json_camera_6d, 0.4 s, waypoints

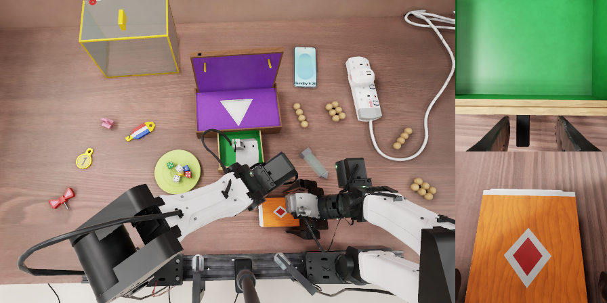R 161 159 752, -71 23 67, -2 -95 30, 95. L 47 57 763, -1 -13 99, 100 -8 0, 33. Camera 785, -1 -30 -95
{"right": {"position": [0.161, 0.159, 0.752], "rotation": [-0.705, -0.199, -0.681, -0.021, -0.954, 0.300], "gripper": 0.095}, "left": {"position": [0.047, 0.057, 0.763], "rotation": [-0.076, -0.989, -0.130, 0.997, -0.076, -0.001], "gripper": 0.033}}

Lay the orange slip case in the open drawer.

{"right": {"position": [0.161, 0.156, 0.751], "rotation": [-0.712, -0.188, -0.676, -0.022, -0.957, 0.288], "gripper": 0.096}, "left": {"position": [0.005, 0.035, 0.717], "rotation": [0.034, -0.997, -0.065, 0.999, 0.035, -0.006], "gripper": 0.035}}
